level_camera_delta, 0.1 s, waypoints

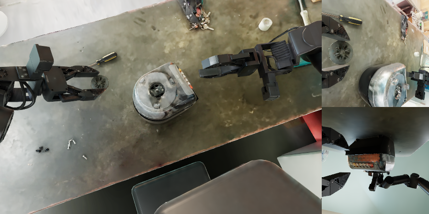R 131 565 298, -99 4 -12, -3 -100 -2, 53. L -195 586 262, 69 65 32, 40 2 -91, 57. Camera 653, 0 96 30, 100 0 0

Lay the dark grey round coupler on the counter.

R500500499500501500499 L504540497498498498489
